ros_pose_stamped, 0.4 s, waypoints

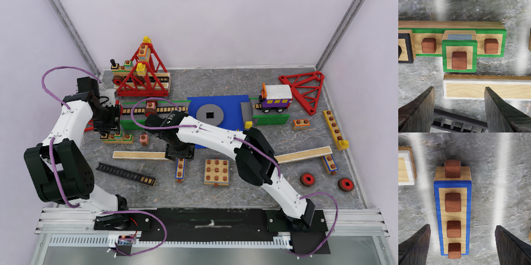R 218 99 66, 21 -4 -98, -9 -100 2, 53. L 320 371 108, 35 0 -94, -1 -100 -1, 39. Camera -110 4 850, 49 3 -87, 1 -100 -3
right_pose: {position: {x: 0.2180, y: 0.0986, z: 0.0664}, orientation: {x: 0.993, y: -0.043, z: 0.106, w: 0.015}}
right_gripper: {position: 0.0528}
left_pose: {position: {x: 0.3200, y: 0.3706, z: 0.1083}, orientation: {x: -0.984, y: 0.008, z: -0.176, w: 0.002}}
left_gripper: {position: 0.0392}

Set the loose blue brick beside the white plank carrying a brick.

right_pose: {position: {x: 0.2096, y: 0.1050, z: 0.0697}, orientation: {x: 0.996, y: -0.031, z: 0.084, w: 0.002}}
right_gripper: {position: 0.0533}
left_pose: {position: {x: 0.3198, y: 0.3706, z: 0.1084}, orientation: {x: -0.984, y: 0.008, z: -0.176, w: 0.003}}
left_gripper: {position: 0.0389}
